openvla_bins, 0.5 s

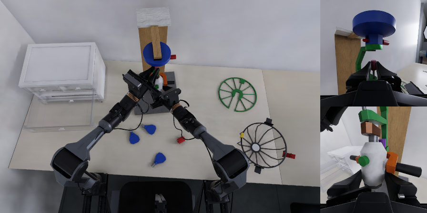R -15 -83 935, -59 -66 47, 81 -46 37, 58. L -20 -149 797, 61 -79 7, 78 59 -23, 14. Camera 1088, 2 -37 -93

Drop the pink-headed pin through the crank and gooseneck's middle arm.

128 128 128 128 128 128 138 128 131 136 127 128 128 23
